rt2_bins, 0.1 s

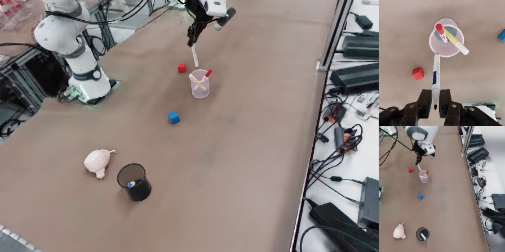R 469 183 242, -45 4 -89, -9 -100 0, 11. Camera 902 -625 751, -36 57 -74, 90 43 -11

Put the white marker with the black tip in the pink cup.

0 129 128 117 128 128 128 255
